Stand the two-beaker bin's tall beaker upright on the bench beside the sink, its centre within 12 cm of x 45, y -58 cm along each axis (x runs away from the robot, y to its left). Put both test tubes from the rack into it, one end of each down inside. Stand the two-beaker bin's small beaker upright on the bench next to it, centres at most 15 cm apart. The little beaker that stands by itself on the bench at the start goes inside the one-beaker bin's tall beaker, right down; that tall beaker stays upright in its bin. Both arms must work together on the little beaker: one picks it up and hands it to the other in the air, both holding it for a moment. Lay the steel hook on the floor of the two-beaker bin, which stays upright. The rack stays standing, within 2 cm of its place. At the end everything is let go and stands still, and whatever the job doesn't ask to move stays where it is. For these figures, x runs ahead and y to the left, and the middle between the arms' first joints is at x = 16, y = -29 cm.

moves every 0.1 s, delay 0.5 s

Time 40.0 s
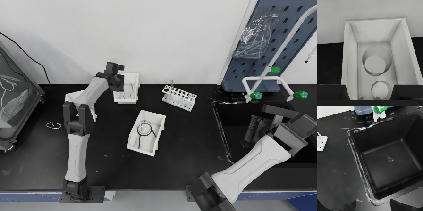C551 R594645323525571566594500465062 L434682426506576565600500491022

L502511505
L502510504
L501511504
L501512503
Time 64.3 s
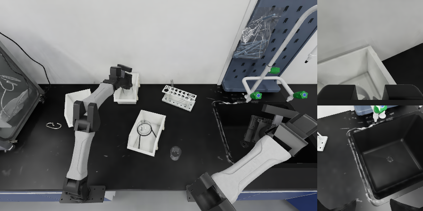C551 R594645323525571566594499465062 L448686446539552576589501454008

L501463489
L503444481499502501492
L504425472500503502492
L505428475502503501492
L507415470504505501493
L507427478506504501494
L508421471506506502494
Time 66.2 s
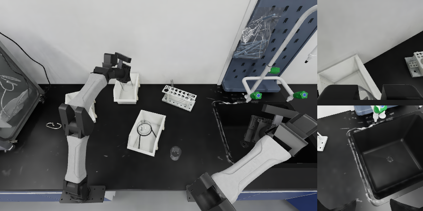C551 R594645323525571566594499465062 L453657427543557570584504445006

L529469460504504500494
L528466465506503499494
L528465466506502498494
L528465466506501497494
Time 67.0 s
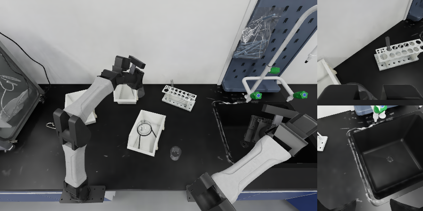C551 R594645323525571566594499465062 L475651405553559561573505432006

L529465470508500495494
L529464470508500494494
L528464471507500494494
L528464471507500493494
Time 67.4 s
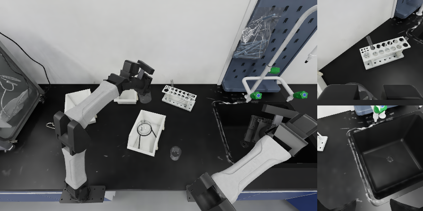C551 R594645323525571566594499465062 L486651394556560557569504427006

L528464471507501493494
L528465472507501493494
L529466471507501493494
L529468471506500493494
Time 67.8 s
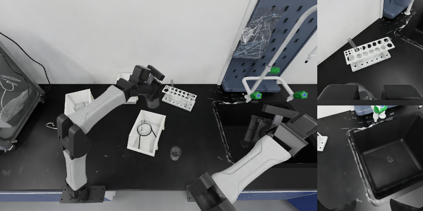C551 R594645323525571566594499465062 L497651385559560554565504424006

L529470472506500493494
L529475473506500493494
L530479475505500493494
L530484476505500493494
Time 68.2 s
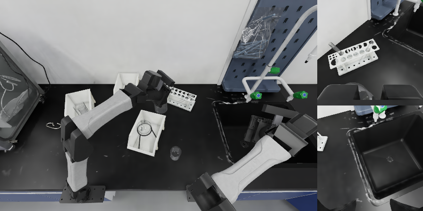C551 R594645323525571566594499465062 L508651375562560550560504420006

L528495477503501493494
L528504478503501494494
L526512479502501495494
L525514479502500495494
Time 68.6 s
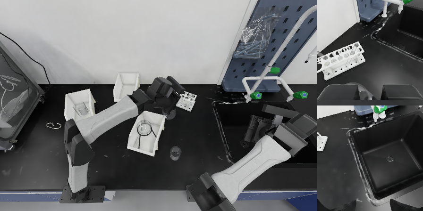C551 R594645323525571566594499465062 L518650365566558548556504417006

L526515480502500494494
L526516481502500494494
L525518483502500494494
L524520485502500493494
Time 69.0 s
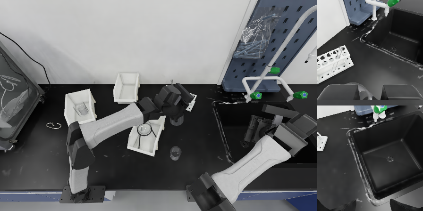C551 R594645323525571566594499465062 L527654356569557544552503414006

L522520486502500493494
L518520490502500493494
L516516494503499493494
L513511498503498493494
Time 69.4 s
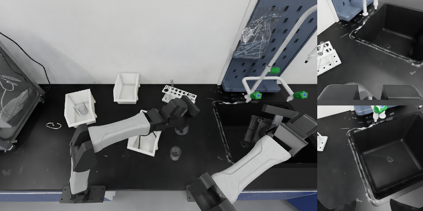C551 R594645323525571566594499465062 L533664347571557541548502412006

L512506499503498493494
L511501500503498493494
L509499501503497494494
L508498501503497494494
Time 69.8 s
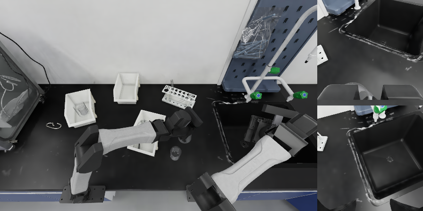C551 R594645323525571566594499465062 L537677342573558538545501411006

L506498501502497495494
L505498500502498495494
L505496500502498496494
L505497500502498496494
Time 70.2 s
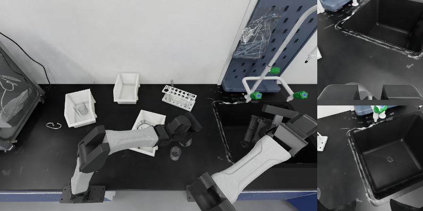C551 R594645323525571566594499465062 L539682342574556538545501411006

L504500500501498497494
L503501499501498497494
L502501499501498498494
L500501498
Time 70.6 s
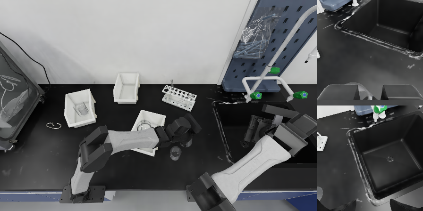C551 R594645323525571566594499465062 L539684342575554538545501411006

L500501498
L499501498
L499501497
L499501497
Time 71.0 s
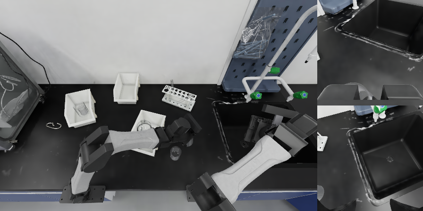C551 R594645323525571566594499465062 L540684343576552539545501411006

L499501497
L499501497
L499501497
L499501498
L499501498
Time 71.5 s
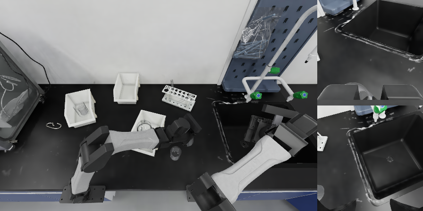C551 R594645323525571566594499465062 L541684343576552539545501411006

L499501498
L499501498
L498501498
L498501498
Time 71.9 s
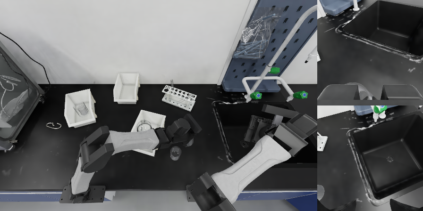C551 R594645323525571566594499465062 L541684343576551540546502411006

L499501498
L499501498
L498501498
L498501498
L498501498
L498501498
L498501498
L498501498
L498501498
L498501498
R496501512499503504474 L498501498499500501516
R491502524499506507473 L498501498499500501516
R490503531498509509487 L495486496499500501515
R495500530499513508508 L493468496
R500497526499515506500 L492454496
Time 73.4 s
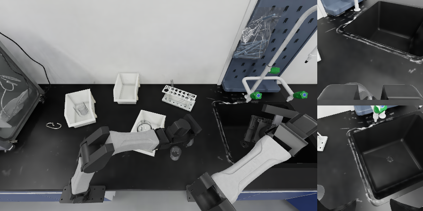C551 R594645323525571566594499465062 L541684343576551541547501412006

R501494526500516505500 L491438496
R500494527501515505500 L492427496503500496500
R500495528501515505500 L493422497504500495500
R499496529500514506500 L483431495504497496500
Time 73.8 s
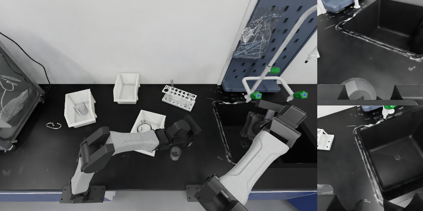C551 R588648331517576563594507465037 L539686342574554540547500412021

R498495530500514506500 L471443492503495497500
R498495530501513506500 L463455491502493498500
R497496529501513506500 L456470490502491500500
R497496529501513506500 L453482491502489501500
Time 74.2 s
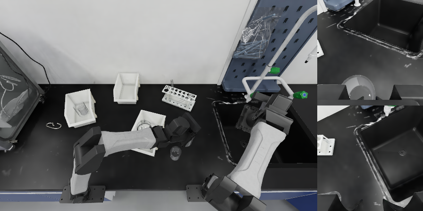C551 R586649339517579559589513457036 L536675339573555539547500412021

R496496530500513506500 L453489491501489501500
R495497530500513506500 L453491492502488501500
R495497530500512507500 L453488493502488499500
R494498528500512507500 L454487493503488499500
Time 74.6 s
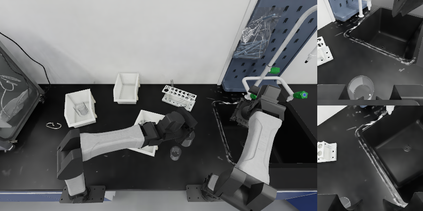C551 R583649347516582555584518449036 L527662336573552544552499414021

R493499528499512507500 L454488494503488498500
R492500527498512508500 L455490495503487498500
R491500526498511508500 L455493495502487499500
R491501524497511508500 L454494497502487499500
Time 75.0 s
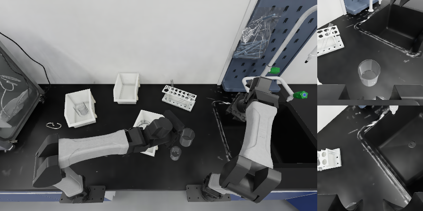C551 R580650357515584553578523442036 L513664332567555551560500420021

R490503523496511509500 L453496498502487499500
R489503522496511509500 L452497499502488500500
R489504522495511509500 L452498502502488500500
R488504521495511509500 L452499505502488500500
